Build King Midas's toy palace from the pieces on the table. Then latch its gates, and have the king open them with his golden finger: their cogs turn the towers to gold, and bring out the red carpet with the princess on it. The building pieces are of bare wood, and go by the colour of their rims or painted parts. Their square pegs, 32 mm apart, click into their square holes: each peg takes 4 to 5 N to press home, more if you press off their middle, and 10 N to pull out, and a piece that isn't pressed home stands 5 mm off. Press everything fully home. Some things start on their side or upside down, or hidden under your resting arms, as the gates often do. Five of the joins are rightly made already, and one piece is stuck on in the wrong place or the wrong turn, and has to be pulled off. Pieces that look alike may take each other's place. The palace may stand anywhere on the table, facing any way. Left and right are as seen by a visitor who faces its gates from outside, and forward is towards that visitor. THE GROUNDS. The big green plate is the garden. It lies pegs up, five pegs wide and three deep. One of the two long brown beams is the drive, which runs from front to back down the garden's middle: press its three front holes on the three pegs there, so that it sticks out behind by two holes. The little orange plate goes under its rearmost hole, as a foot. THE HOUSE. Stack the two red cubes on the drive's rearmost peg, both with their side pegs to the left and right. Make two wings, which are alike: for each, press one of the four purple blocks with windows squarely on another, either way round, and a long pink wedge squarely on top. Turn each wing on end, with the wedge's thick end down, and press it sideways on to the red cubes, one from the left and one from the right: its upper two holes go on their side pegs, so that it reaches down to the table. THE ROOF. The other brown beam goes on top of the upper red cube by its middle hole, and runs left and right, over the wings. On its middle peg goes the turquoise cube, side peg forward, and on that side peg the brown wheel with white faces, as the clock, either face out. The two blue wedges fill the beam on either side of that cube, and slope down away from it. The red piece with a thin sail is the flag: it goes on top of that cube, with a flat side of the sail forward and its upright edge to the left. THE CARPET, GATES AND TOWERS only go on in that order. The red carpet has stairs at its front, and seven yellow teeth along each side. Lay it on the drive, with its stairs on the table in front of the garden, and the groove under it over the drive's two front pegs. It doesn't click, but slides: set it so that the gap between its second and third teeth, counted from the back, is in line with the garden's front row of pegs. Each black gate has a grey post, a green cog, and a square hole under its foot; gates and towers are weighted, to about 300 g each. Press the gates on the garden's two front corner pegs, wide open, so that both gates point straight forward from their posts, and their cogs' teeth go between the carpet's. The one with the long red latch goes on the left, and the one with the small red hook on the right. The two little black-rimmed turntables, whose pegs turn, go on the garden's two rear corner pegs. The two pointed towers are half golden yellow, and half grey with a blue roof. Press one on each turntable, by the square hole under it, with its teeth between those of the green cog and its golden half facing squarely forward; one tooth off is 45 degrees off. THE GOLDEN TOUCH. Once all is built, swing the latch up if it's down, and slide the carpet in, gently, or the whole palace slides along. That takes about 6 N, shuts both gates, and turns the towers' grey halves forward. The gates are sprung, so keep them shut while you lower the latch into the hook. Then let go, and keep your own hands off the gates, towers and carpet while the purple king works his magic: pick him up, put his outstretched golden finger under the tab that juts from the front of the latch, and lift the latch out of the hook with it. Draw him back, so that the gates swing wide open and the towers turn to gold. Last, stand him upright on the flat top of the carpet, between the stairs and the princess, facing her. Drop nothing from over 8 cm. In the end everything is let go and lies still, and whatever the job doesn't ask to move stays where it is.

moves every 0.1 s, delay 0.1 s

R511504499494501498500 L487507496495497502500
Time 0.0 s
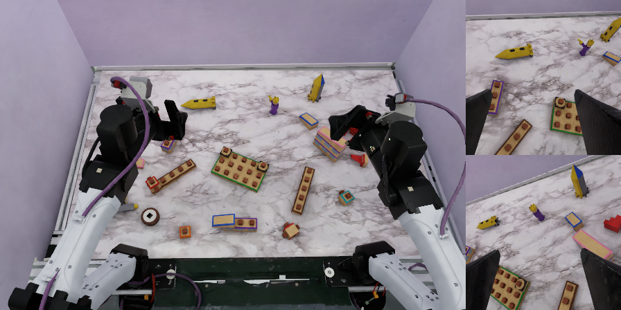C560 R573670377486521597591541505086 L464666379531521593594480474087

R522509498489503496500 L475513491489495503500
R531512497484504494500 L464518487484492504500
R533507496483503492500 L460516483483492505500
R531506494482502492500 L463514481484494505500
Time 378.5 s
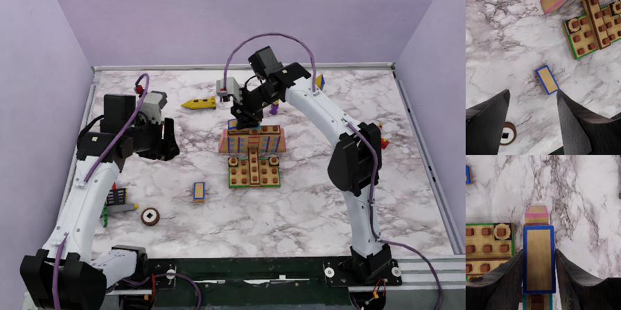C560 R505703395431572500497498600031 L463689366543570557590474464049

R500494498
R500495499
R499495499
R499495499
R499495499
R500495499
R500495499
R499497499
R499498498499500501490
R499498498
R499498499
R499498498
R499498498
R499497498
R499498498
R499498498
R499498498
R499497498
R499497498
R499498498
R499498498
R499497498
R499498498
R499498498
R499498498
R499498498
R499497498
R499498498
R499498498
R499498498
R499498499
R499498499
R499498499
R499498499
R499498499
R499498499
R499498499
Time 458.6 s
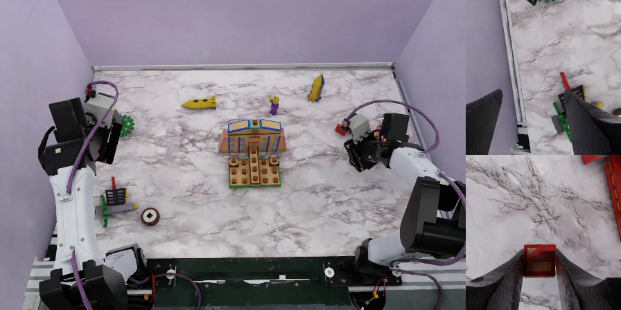C560 R596729381475578557583488554031 L415686366482570569593534490065

R480470526529500525490
R480468524530498524490
R480467523530496522490
R480465522530495521490
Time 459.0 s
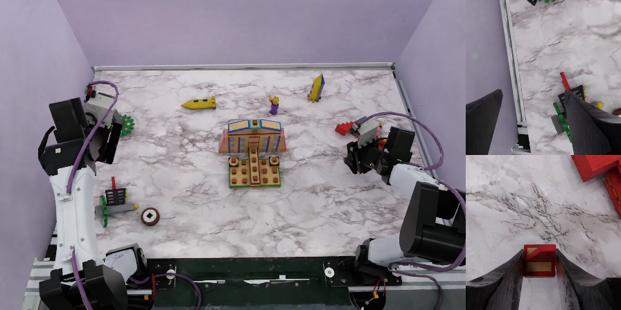C560 R593729383464561570588497548031 L415686366482570569593534490065

R481470521527493518490
R483478519525492515490
R486491515520493511490
R489498512517493508490
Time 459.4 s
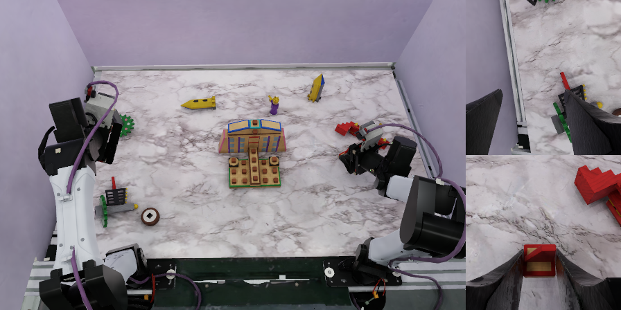C560 R589729385456543579588503548031 L415686366482570569593534490065

R491495512515494505490
R494491512514495503490
R494489511513495501490
R495490509512495501490
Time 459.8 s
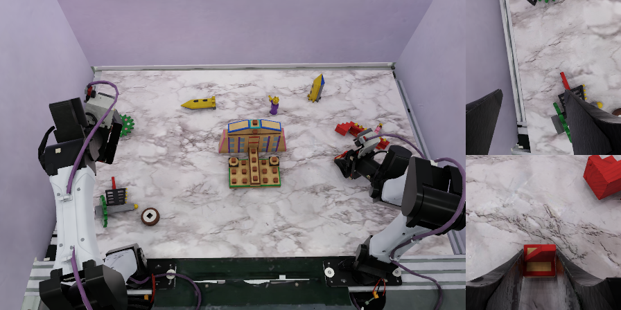C560 R588735386452536580587505549031 L415686366482570569593534490065

R495492507510496501490
R495491505508496501490
R495494503506497501490
R494497502505497501490
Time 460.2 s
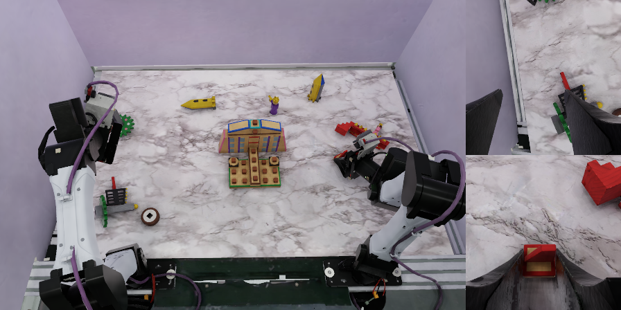C560 R588735387452533581586502550031 L415686366482570569593534490065

R494500502505497502490
R494501501504497502490
R494500500502497502490
R495500498500497502490
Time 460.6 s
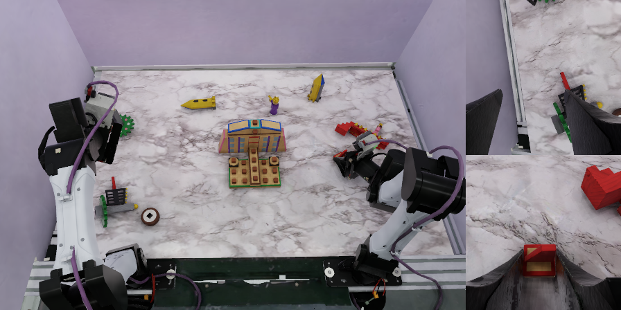C560 R588735388451529582586500551031 L415686366482570569593534490065

R495501498499498502490
R495501498499498502490
R495501498499498502490
R495501498499498502490
R495501498499498502490
R495501498
R495501498
R495501498
R496501498
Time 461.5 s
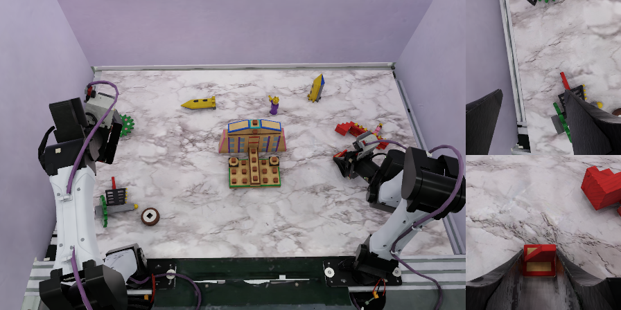C560 R588735388451529582586500551031 L415686366482570569593534490065

R497501498
R498500498
R497501498
R497501498
R497501498
R498500498
R498501498
R497501498
R497501498
R497500498
R497501498
R497501498
R497501498
R498501498
R498501498500498500535
R498500498500498500535
R498500498500498500533
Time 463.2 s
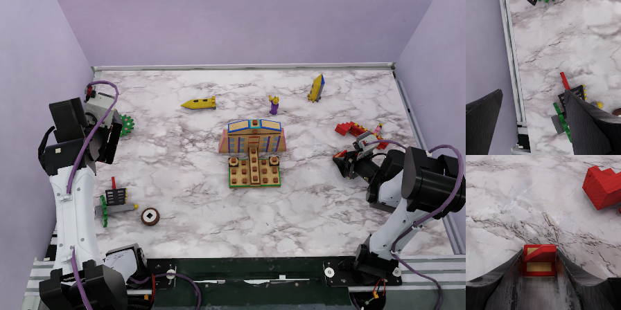C560 R587735388450528582585501552047 L415686366482570569593534490065

hold
hold
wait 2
R505492498
R509484494
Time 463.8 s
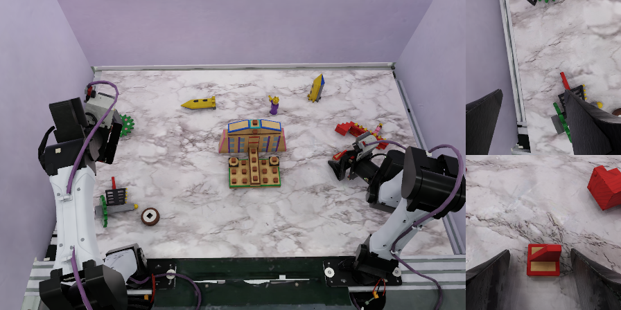C560 R587735387449528581585502553064 L415686366482570569593534490065

R513474489
R516464486
R514461483501500499500
R510464479499500500500
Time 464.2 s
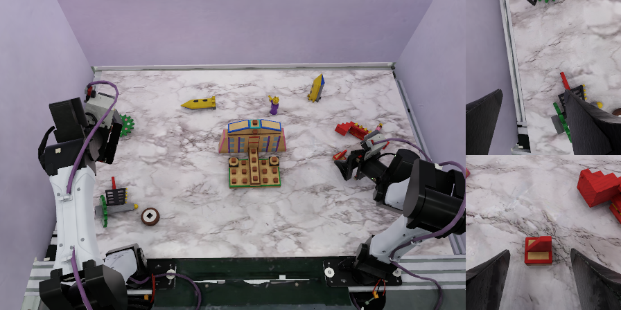C560 R591729384450529582586502551064 L415686366482570569593534490065

R506472482493502504500
R503477486488505506500
R501483494483508508500
R502485500481511509500
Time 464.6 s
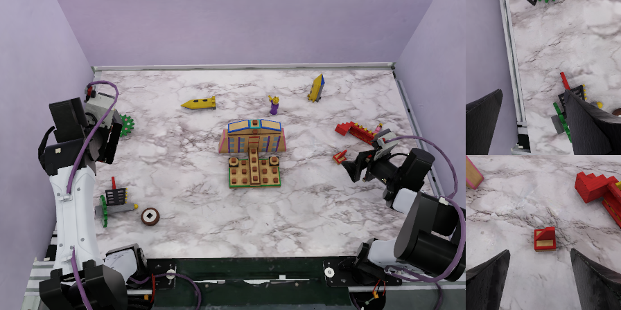C560 R592721378452532581587508549064 L415686366482570569593534490065

R503489504480515509500
R501491505479516508500
R501490506479517507500
R502487508481519506500
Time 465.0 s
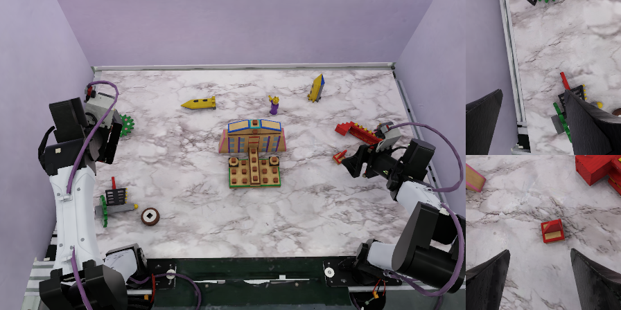C560 R591720377456546577590526535064 L415686366482570569593534490065

R504485509482520504500
R504486508482521503500
R504485509483522502500
R505486509483522501500
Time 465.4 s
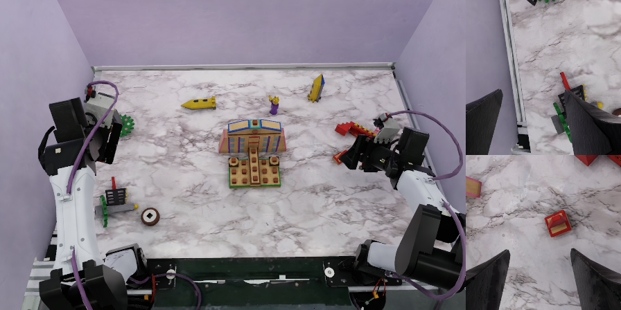C560 R590718378465560572592536515064 L415686366482570569593534490065

R505488509483523501500
R505489509483524500500
R505489508484525498500
R505487508485526497500
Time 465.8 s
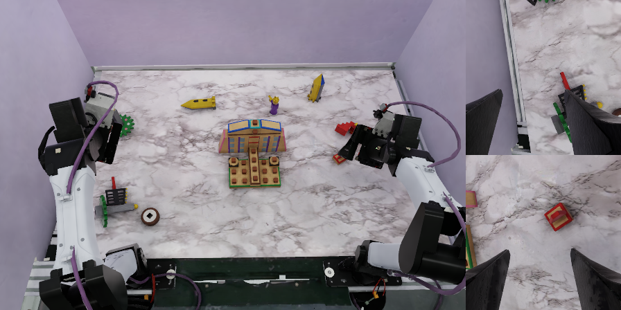C560 R589717379476573564592538491064 L415686366482570569593534490065

R506487508487526495500
R507487509488527493500
R507487509489528491500
R507486509490528490500
